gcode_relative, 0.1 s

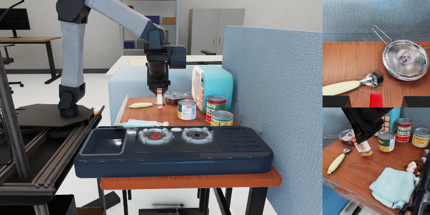R 314 71 72, 7 75 -66, 100 -6 4, 14. Camera 294 -746 334, 3 93 -36, 100 -3 0

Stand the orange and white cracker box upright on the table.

G91 G1 X0.1 Y-0.7 Z-2.1 A3.7 B0.5 C-0.9 S0.0
